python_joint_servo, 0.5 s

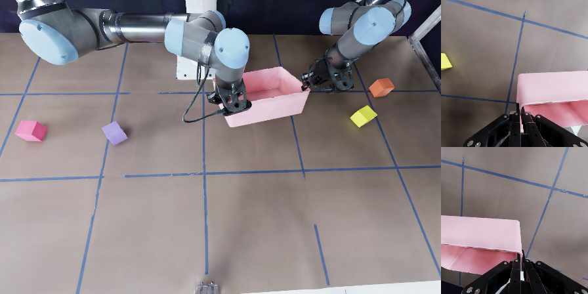R joints 31 -27 80 -107 123 51, 397 74 182, -24 2 -97, 24 -97 -8, 5. L joints -46 -91 -122 -93 -134 -63, 334 383 184, -20 -12 -97, 17 -98 9, 5. Camera 857 1 807, -41 7 -91, 6 100 5
right.servo_j([0.533, -0.474, 1.397, -1.868, 2.154, 0.888])
right.gripper.move(0.005)
left.servo_j([-0.799, -1.585, -2.134, -1.624, -2.335, -1.100])
left.gripper.move(0.005)

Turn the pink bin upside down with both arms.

right.servo_j([0.500, -0.582, 1.622, -1.826, 1.937, 0.996])
right.gripper.move(0.000)
left.servo_j([-0.729, -1.585, -2.251, -1.636, -2.072, -1.169])
left.gripper.move(0.000)
